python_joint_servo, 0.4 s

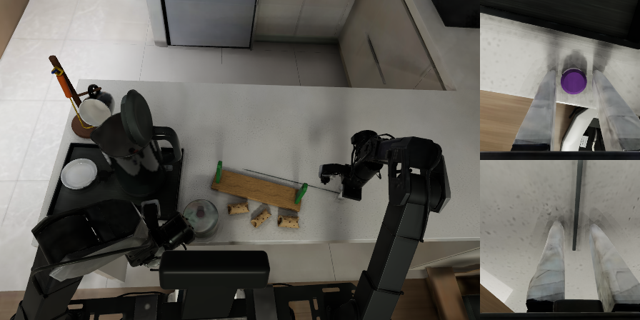R joints -11 134 -76 31 -1 -87, 361 -409 14, 0 -1 -100, 97 -25 1, 21. L joints -55 123 -32 -16 26 -61, 229 143 14, 46 9 -88, 20 -98 0, 30. Camera -5 -3 871, 48 -9 -87, -2 -100 9
right.servo_j([-0.201, 2.336, -1.329, 0.540, -0.017, -1.524])
right.gripper.move(0.021)
left.servo_j([-0.965, 2.153, -0.559, -0.271, 0.461, -1.073])
left.gripper.move(0.030)

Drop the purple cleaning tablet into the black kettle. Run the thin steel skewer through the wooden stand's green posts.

right.servo_j([-0.200, 2.337, -1.326, 0.539, -0.018, -1.524])
right.gripper.move(0.018)
left.servo_j([-0.963, 2.154, -0.558, -0.271, 0.461, -1.072])
left.gripper.move(0.027)
